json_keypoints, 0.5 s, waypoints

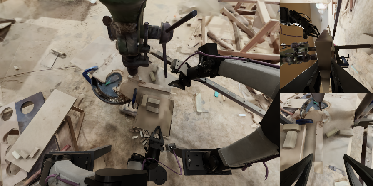R 385 -180 82, 17 66 -73, 96 -28 -2, 74. L 135 -97 27, 97 -25 -4, -4 2 -100, 18. Camera 107 -3 612, 35 -1 -94, -1 -100 1
{"right": {"points": [364.1, -258.5, 169.6, 340.0, -166.6, 82.6, 430.0, -192.6, 80.6]}, "left": {"points": [18.9, -66.1, 31.8, 134.1, -96.2, 7.7, 135.6, -96.9, 45.4]}}

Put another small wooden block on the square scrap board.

{"right": {"points": [463.6, -215.5, 143.6, 436.2, -126.4, 54.5, 527.7, -149.0, 53.6]}, "left": {"points": [18.9, -66.0, 31.6, 134.4, -96.3, 16.3, 135.2, -96.7, 36.3]}}
